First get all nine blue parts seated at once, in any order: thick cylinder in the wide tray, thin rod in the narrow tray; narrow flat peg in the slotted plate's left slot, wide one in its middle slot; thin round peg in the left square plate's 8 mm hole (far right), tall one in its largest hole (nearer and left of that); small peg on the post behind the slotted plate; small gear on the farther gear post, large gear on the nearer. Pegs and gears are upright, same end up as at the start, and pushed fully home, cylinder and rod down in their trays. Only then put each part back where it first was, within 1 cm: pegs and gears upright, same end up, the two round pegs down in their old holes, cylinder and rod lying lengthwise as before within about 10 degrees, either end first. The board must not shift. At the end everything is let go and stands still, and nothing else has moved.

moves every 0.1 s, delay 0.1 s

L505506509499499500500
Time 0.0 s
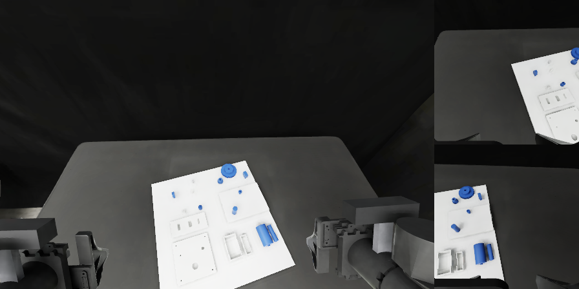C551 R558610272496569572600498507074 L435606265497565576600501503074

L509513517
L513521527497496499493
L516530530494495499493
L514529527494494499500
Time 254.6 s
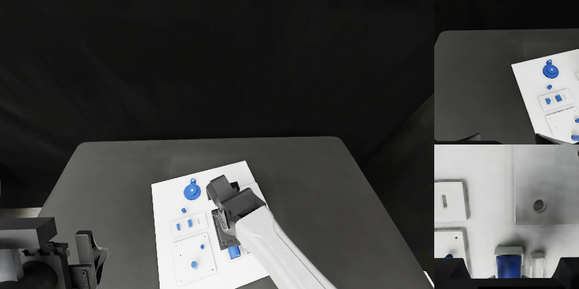C551 R511653276497599510596500527035 L435606265497565576600501503074

R501505500
hold
hold
hold
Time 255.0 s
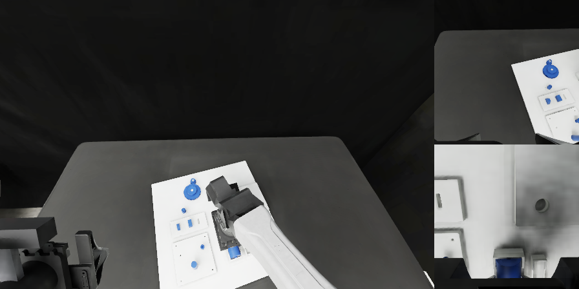C551 R511655276498600509596500527035 L435606265497565576600501503074

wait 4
R501500500500500500465
R500500500500500500465
R500500500500499500472
R500500500500499500472
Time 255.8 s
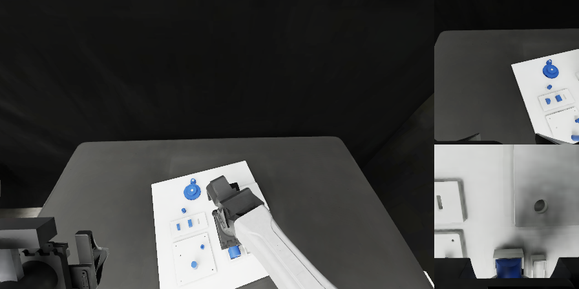C551 R511654276497600509596500527029 L435606265497565576600501503074

R500500500500499500472
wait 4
R500490501502499501490
R499481503505500502490
R498468504508500504490
R497456505511500506490
R505451507510500506490
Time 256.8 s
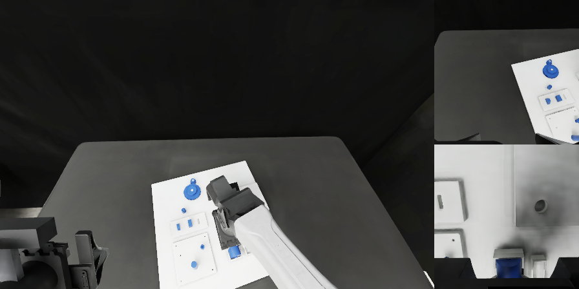C551 R511653276496599510596501527029 L435606265497565576600501503074

R514451508508500504490
R527461511505499502490
R537471511502498501490
R531478507
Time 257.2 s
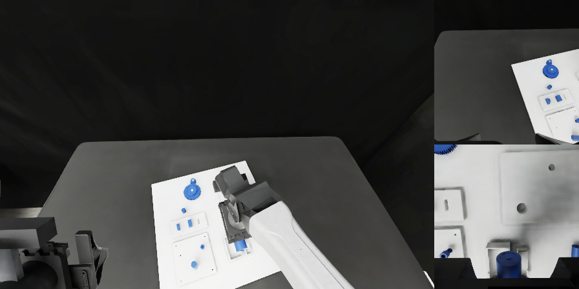C551 R519645280496599513596501526029 L435606265497565576600501503074

R529485507502497501490
R527490505501496500490
R518490502500496501490
R516498501500497501490
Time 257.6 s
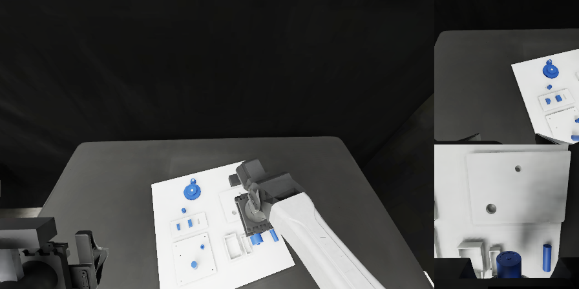C551 R529644283497599512596499528029 L435606265497565576600501503074

R512504501500497501490
R512509499
R511512497
R509514493497499500490
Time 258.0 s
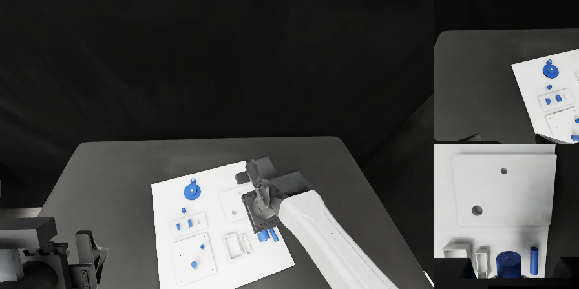C551 R533646285497599513596499529029 L435606265497565576600501503074

R505513493
R503513493
R503513492
R504513492497500501490
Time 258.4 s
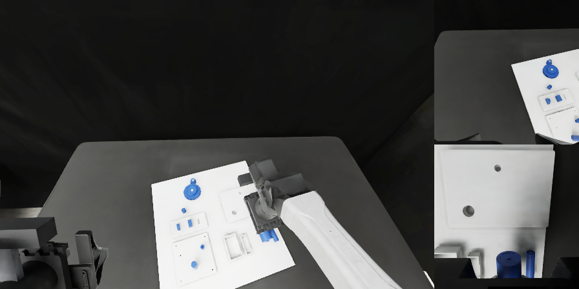C551 R535649285497599513595498530029 L435606265497565576600501503074

R504513493
R503513493
R502511492497500501490
R500509491497500500490
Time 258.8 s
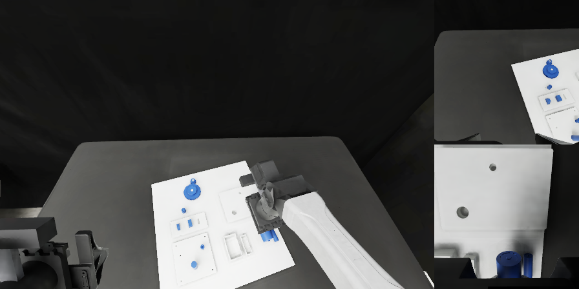C551 R536650286497599513595499530029 L435606265497565576600501503074

R500508491497500500490
R500508491497500501490
R500508491497500501490
R500507491497500500490
R499504494
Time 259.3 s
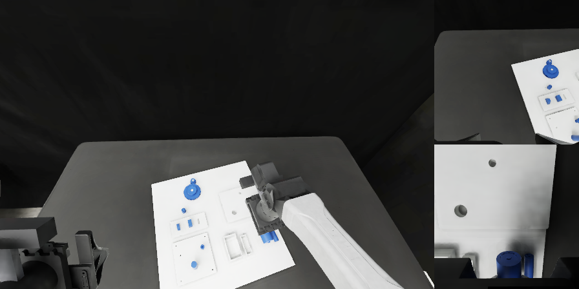C551 R536652285497599511595499530029 L435606265497565576600501503074

R499501497
R499500498
R499500498
hold
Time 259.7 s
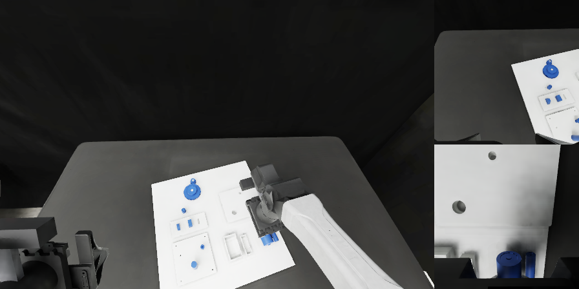C551 R536653284497599510595499530029 L435606265497565576600501503074

hold
R499498501
R499498501
R499498501
R499498501
R499498501
hold
hold
R500498501
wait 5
R500500500
R500502500499500500490
R500504500499500500505
R500505499
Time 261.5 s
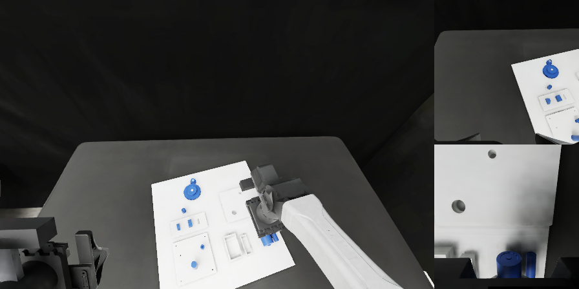C551 R536653284497599510595499530029 L435606265497565576600501503074

R500505499498500500508
R500505499
R500505499
R499505499
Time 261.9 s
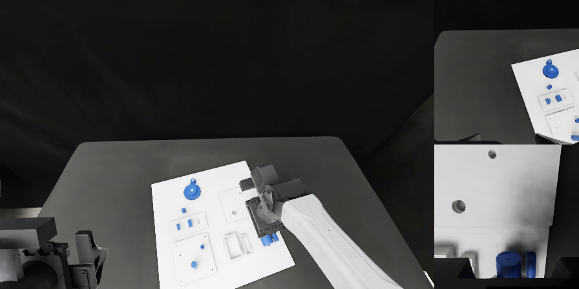C551 R536653284497599510595500530030 L435606265497565576600501503074

R499505499498500500514
R500505499498500500512
R500505500499500500507
R500505500
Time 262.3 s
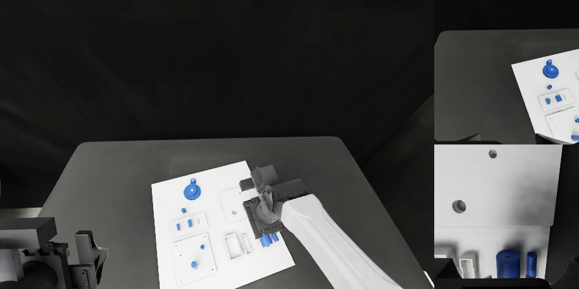C551 R536654283497600510595500530039 L435606265497565576600501503074

R500503500
hold
hold
hold
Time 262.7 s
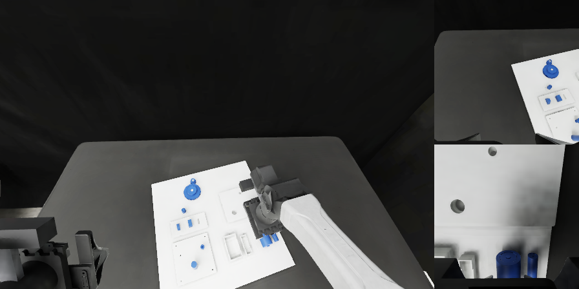C551 R536654283497600509595500530041 L435606265497565576600501503074

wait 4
R500492502502500500500
R499483503505500501500
R499471505508500502500
R499460506511500503500
R490452502512499503500
R482448498511497503500
R472456491510494504500
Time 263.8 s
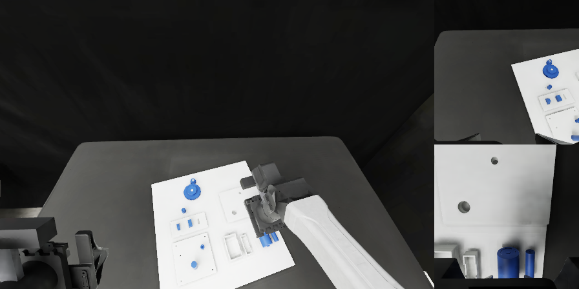C551 R535647284495599515595500530041 L435606265497565576600501503074

R462465486510491505500
R467473484508492504500
R467480481508491505500
R467487479508490505500
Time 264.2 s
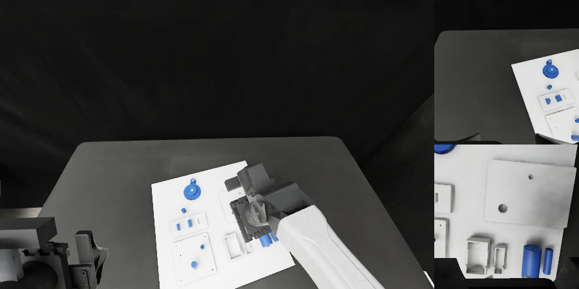C551 R523641281489597522592501540041 L435606265497565576600501503074

R470489478507490505500
R467488476508488505495
R466487476509487506495
R471487478508488505500
